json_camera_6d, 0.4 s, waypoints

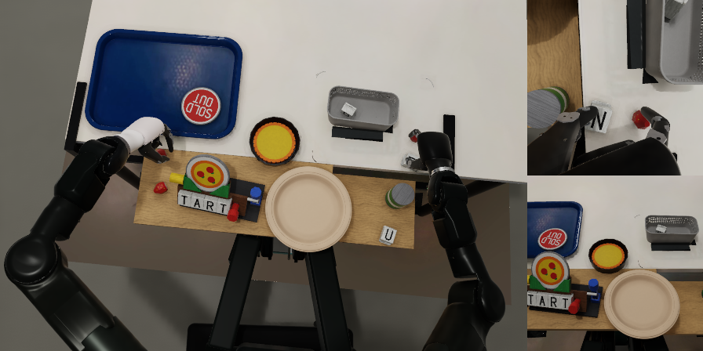R 376 -68 1208, -22 2 98, 12 -99 4, 53, tips -1 92 185, 1 157 181, -8 100 123, -30 101 120, -51 110 120. L -228 -48 1136, 46 49 74, 17 -87 47, 20, tips 12 112 183, 12 147 184, 14 106 127, 37 110 123, 59 116 121. Camera 1233, 0 -22 -98
{"right": {"position": [0.376, -0.068, 1.208], "rotation": [-0.969, -0.128, -0.213, 0.121, -0.992, 0.043], "gripper": 0.053, "thumb": [-0.001, 0.092, 0.185], "index": [0.001, 0.157, 0.181], "middle": [-0.008, 0.100, 0.123], "ring": [-0.030, 0.101, 0.120], "little": [-0.051, 0.110, 0.120]}, "left": {"position": [-0.228, -0.048, 1.136], "rotation": [-0.872, 0.090, 0.482, 0.170, -0.867, 0.469], "gripper": 0.020, "thumb": [0.012, 0.112, 0.183], "index": [0.012, 0.147, 0.184], "middle": [0.014, 0.106, 0.127], "ring": [0.037, 0.110, 0.123], "little": [0.059, 0.116, 0.121]}}

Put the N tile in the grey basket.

{"right": {"position": [0.403, -0.042, 1.228], "rotation": [-0.798, -0.437, -0.414, 0.394, -0.899, 0.190], "gripper": 0.059, "thumb": [-0.001, 0.092, 0.184], "index": [0.001, 0.156, 0.181], "middle": [-0.008, 0.100, 0.123], "ring": [-0.030, 0.101, 0.120], "little": [-0.051, 0.110, 0.120]}, "left": {"position": [-0.228, -0.048, 1.136], "rotation": [-0.871, 0.090, 0.482, 0.170, -0.866, 0.469], "gripper": 0.025, "thumb": [0.012, 0.112, 0.182], "index": [0.012, 0.147, 0.184], "middle": [0.014, 0.106, 0.127], "ring": [0.037, 0.110, 0.123], "little": [0.059, 0.116, 0.121]}}
